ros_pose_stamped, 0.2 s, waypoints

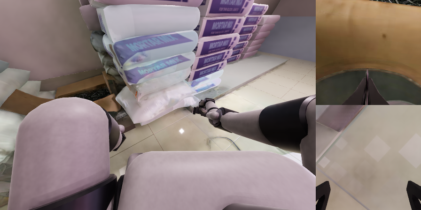R 590 -329 81, 33 -11 -94, -30 -95 0, 89. L 519 622 183, 62 57 -55, 67 -74 -1, 2. Base. Camera 66 61 738, 71 0 -71, 0 -100 -1
right_pose: {position: {x: 0.5898, y: -0.3290, z: 0.0811}, orientation: {x: 0.973, y: -0.150, z: 0.175, w: 0.029}}
right_gripper: {position: 0.0894}
left_pose: {position: {x: 0.5187, y: 0.6220, z: 0.1829}, orientation: {x: -0.821, y: -0.317, z: -0.442, w: 0.174}}
left_gripper: {position: 0.0023}
base: {forward: 0.0000, left: 0.0000, turn_left: 0.000}

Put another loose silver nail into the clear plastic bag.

right_pose: {position: {x: 0.5898, y: -0.3291, z: 0.0812}, orientation: {x: 0.973, y: -0.150, z: 0.175, w: 0.029}}
left_pose: {position: {x: 0.5151, y: 0.6177, z: 0.1746}, orientation: {x: -0.822, y: -0.317, z: -0.441, w: 0.173}}
left_gripper: {position: 0.0000}
base: {forward: 0.0000, left: 0.0000, turn_left: 0.001}
